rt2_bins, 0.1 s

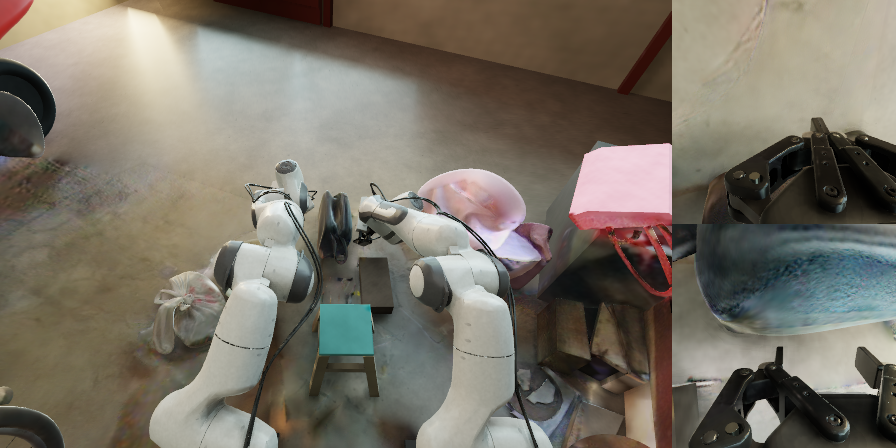R 761 -37 45, 23 50 -83, 97 -12 20, 72. L 802 187 73, 22 -8 -97, 96 -15 23, 0. Camera -114 45 1134, 65 0 -76, 4 -100 3

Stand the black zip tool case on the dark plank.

0 128 128 128 127 128 129 0 128 128 128 128 128 128 255
